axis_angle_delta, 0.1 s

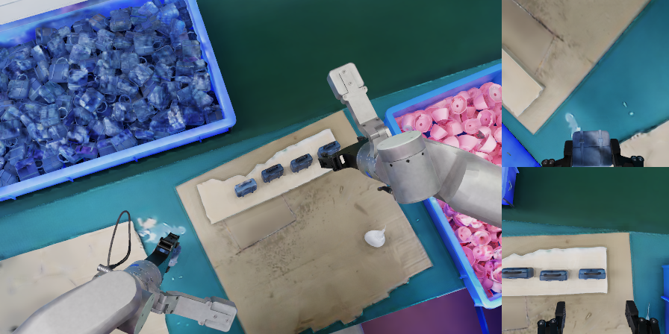R 399 -211 137, 42 5 -91, 12 -99 1, 63. L 324 136 70, 30 -22 -93, -70 61 -37, 40. Camera 159 35 1098, 26 -8 -96, -30 -95 0

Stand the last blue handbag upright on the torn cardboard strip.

right position: 0.0 0.0 0.0; rotation: -0.06 -0.98 -0.17 0.1; gripper: 6.4
left position: 1.4 -4.3 0.7; rotation: 0.63 -0.37 -0.68 16.1; gripper: 3.0
